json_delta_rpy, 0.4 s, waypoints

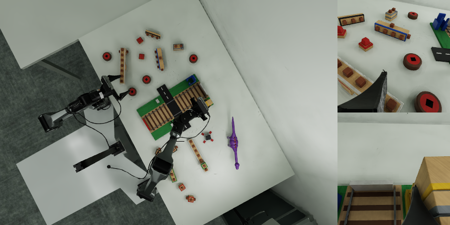R 538 -21 94, 82 5 -57, 7 -100 1, 31. L 171 303 117, 91 2 -41, 8 -99 12, 100. Camera 294 -5 1331, 2 4 -100, 88 -47 0

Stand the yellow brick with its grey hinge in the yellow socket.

{"right": {"position": {"x": 1.1, "y": 1.0, "z": 2.0}, "rotation": {"roll": 0.2, "pitch": 0.4, "yaw": 0.1}, "grip": 0.46}, "left": {"position": {"x": 0.1, "y": 0.0, "z": 0.1}}}
